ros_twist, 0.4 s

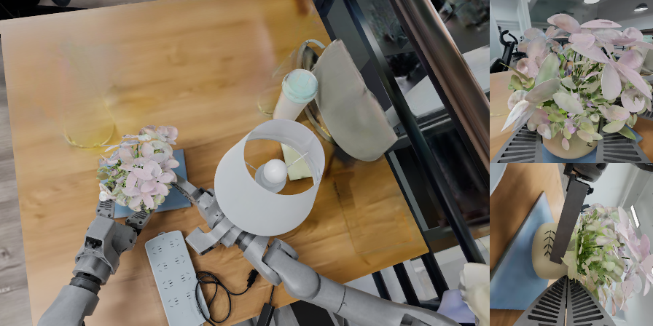R 675 290 75, 83 54 -17, 14 10 99, 0. L 669 371 60, 80 -49 -35, -52 -85 0, 101. Camera 408 293 878, 29 -23 -93, -29 -95 14

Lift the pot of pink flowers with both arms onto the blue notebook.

right_twist: {linear: {x: 0.004, y: -0.003, z: -0.019}, angular: {x: -0.02, y: 0.04, z: -0.04}}
right_gripper: {position: 0.000}
left_twist: {linear: {x: 0.006, y: -0.004, z: -0.018}, angular: {x: 0.00, y: 0.00, z: 0.00}}
left_gripper: {position: 0.061}
